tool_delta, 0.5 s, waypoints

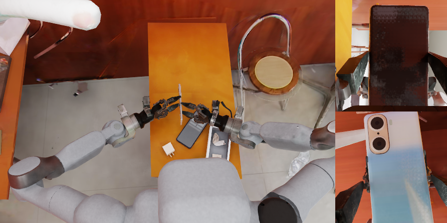R 41 1113 460, -93 0 37, 0 100 0, 87. L 31 1114 491, 88 0 47, 1 -100 -1, 74. Camera 1273, -1 93 37, 100 1 0

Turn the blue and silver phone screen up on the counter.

R530500435500500500501 L509495488510498509459
